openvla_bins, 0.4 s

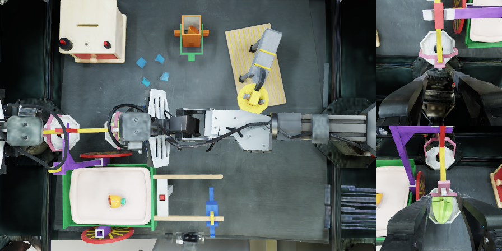R -139 9 608, -85 5 52, -3 -100 4, 33. L -336 12 579, 15 3 99, 4 100 -4, 33. Camera 852, -1 -3 -100

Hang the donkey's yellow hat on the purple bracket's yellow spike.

151 147 137 193 153 85 144 162 125 88 121 157 128 144
